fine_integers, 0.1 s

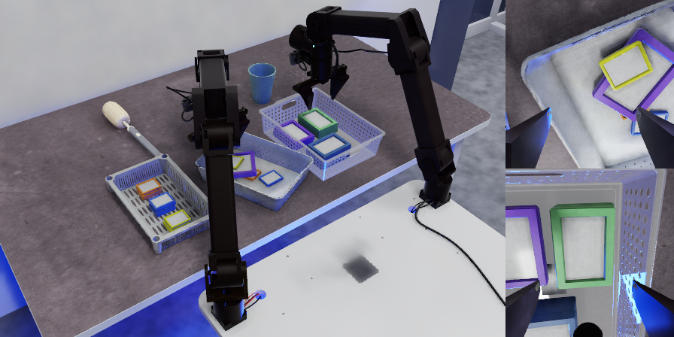R 385 -253 104, -1 -8 -100, -3 -100 8, 80. L 365 84 95, -7 -6 -100, 6 -100 6, 74. Camera -592 658 955, 63 -44 -64, -57 -82 0
38482,-25276,10355,30651,-479,-178,7972,36494,8386,9471,30786,888,-1161,7407

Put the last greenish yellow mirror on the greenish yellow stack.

38495,-25273,10365,30648,-470,-196,8028,36640,5304,9465,30269,6055,-1603,7502
